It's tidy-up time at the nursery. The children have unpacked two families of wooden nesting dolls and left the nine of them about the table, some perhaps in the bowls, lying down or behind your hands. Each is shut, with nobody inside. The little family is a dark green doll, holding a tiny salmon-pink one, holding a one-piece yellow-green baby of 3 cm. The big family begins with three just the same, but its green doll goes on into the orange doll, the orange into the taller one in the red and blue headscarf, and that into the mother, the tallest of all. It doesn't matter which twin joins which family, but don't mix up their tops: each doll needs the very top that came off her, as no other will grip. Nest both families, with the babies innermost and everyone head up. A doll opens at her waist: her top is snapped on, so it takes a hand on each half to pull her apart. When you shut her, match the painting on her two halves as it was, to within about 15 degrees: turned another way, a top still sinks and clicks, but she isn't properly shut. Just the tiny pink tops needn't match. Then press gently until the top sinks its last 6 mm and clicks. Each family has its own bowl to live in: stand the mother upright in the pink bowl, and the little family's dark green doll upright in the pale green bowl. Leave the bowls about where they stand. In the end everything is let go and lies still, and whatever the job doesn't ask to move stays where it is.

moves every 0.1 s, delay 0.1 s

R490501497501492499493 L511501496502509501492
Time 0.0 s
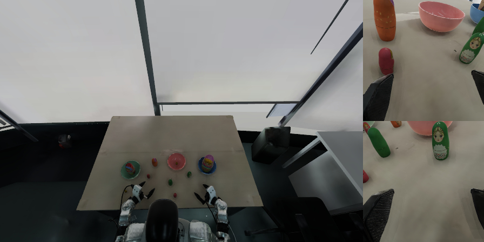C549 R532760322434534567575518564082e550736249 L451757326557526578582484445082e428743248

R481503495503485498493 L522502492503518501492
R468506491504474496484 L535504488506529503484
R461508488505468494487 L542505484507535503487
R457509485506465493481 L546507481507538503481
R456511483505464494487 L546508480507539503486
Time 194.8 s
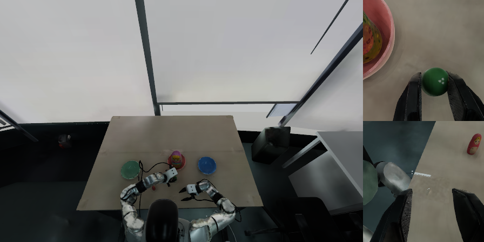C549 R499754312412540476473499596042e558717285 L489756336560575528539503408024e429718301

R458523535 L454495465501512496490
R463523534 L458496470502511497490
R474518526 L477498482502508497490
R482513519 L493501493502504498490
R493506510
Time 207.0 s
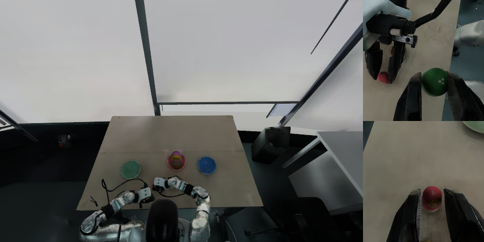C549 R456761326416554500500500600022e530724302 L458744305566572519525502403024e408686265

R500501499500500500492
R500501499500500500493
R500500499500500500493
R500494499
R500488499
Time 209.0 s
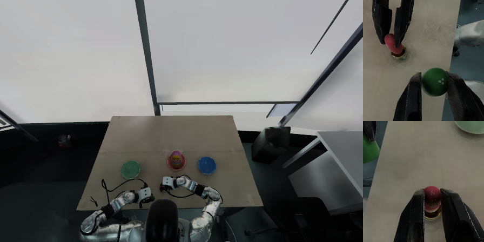C549 R470752324416554500500500600017e544719299 L458744305566572519525502403024e408686265

R500513501
R501514501
R501515500
R500510500
R500505501
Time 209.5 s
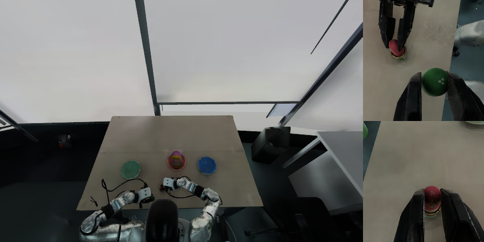C549 R470758325416554501501499600017e543722298 L458744305566572519525502403024e408686265

hold
hold
R500501499499499500526
R500501499499499500526
R500501500500500500518
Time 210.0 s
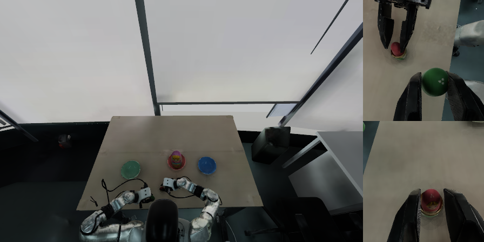C549 R470759325416554501501500600032e543722298 L458744305566572519525502403024e408686265

hold
R505499500
R511498499
R524494500500500505500 L508504512
R534491500499500511500 L515507524
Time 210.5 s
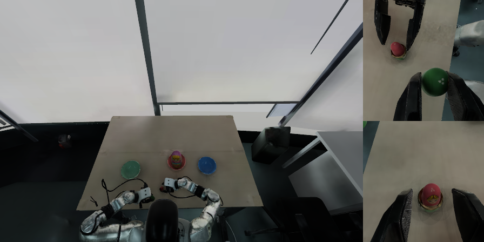C549 R473759325416554501501500600042e544722297 L459744305567572519525502403024e408689267

R531490501500500512500 L524513542
R522490502501499510500 L523518554500498506490
R511492502501500506500 L514518542499497507490
R506496502501501503500 L499518526498496508490
R503498502 L494513510499497505490
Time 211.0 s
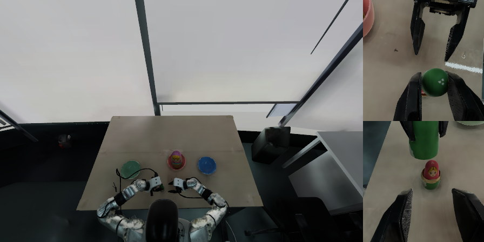C549 R483757324410543500500500600042e551722291 L471748322568571518524501403024e410711284

R502498502 L498507505
R502499502 L499510502
R503500502 L500515502
R502499501 L501513502
L500509503
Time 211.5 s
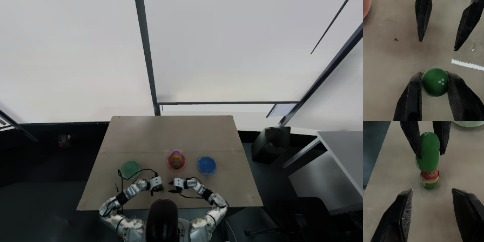C549 R483756324410543500500499600042e551722291 L470754322566573518526500403024e411714285

L500504502
L500501502
hold
L501499502
L501499501
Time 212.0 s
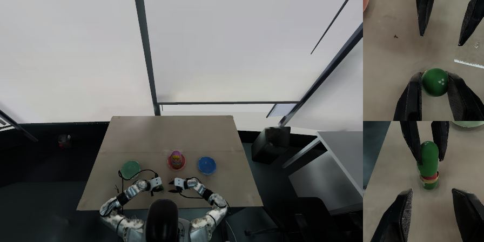C549 R483756325409542501500499600042e552722291 L470756323566573518526501403024e411715285

L501499501
L501498501
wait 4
L500501502
L501503503
L500503502
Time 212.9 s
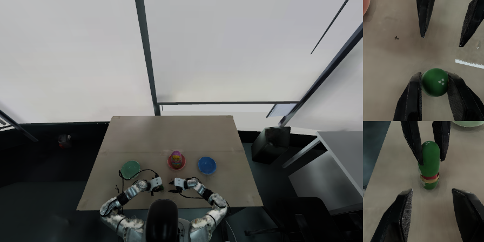C549 R483756325409542501500499600042e552722291 L470756323566573519526502403024e412715285

L499502501
hold
L499502500
hold
hold
hold
